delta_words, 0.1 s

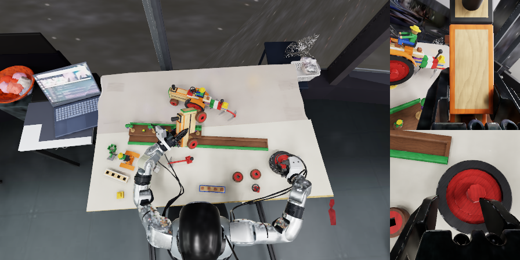R 401 940 197, -5 73 68, 100 -1 8, 48. L -62 803 329, 75 -6 66, 56 -48 -68, 31. Camera 1031, -2 93 37, 100 2 0

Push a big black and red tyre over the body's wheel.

R right 17 down 3 near 9 tipnear 1 cw 5 tipleft 1 close 1 L right 0 tipaway 0 close 14
